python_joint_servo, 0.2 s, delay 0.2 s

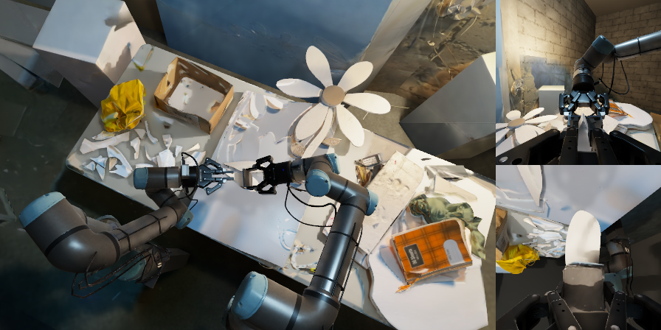R joints 88 -73 86 -55 -39 -142, 460 25 330, -45 79 -42, -88 -47 5, 63. L joints 68 -86 140 -223 -129 -173, 435 88 368, 47 -87 -15, -88 -48 0, 17. Camera 231 -69 1481, 23 10 -97, 42 -91 1
right.servo_j([1.532, -1.269, 1.505, -0.965, -0.685, -2.487])
right.gripper.move(0.063)
left.servo_j([1.188, -1.499, 2.445, -3.900, -2.256, -3.022])
left.gripper.move(0.017)

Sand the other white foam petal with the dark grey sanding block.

right.servo_j([1.564, -1.280, 1.554, -1.030, -0.661, -2.453])
right.gripper.move(0.023)
left.gripper.move(0.000)
